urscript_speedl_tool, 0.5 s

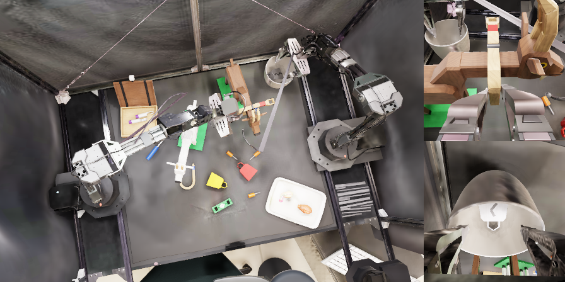R 286 1244 484, -40 91 -15, 35 0 -94, 71. L 105 1151 282, 74 64 22, 28 0 -96, 13. Camera 1346, 1 99 15, 100 -1 0

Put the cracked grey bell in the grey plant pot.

speedl(in_tool([-0.018, 0.000, -0.037, -0.01, 0.00, 0.00]), a=5) # right
rq_move(0) # right
speedl(in_tool([0.000, 0.000, 0.000, 0.00, 0.00, 0.00]), a=5) # left
rq_move(255) # left
